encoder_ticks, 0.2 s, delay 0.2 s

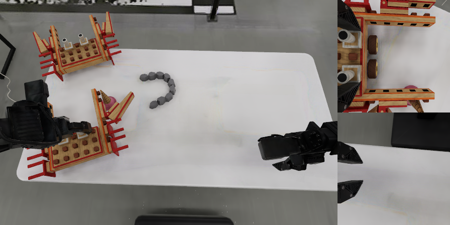R joints -85 -66 104 -137 -7 62 60, 330 -245 119, 0 0 -100, 99 14 0, 33. L joints 72 99 53 -105 142 34 50, 392 408 98, 17 7 -98, 34 -94 0, 94. Camera 213 86 740, 39 1 -92, 2 -100 0
1083,1294,3231,490,1967,2754,2731,33,2870,3179,2651,854,3662,2435,2621,94

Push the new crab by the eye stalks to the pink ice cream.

1083,1294,3231,490,1967,2754,2731,34,2883,3188,2642,858,3652,2422,2610,53
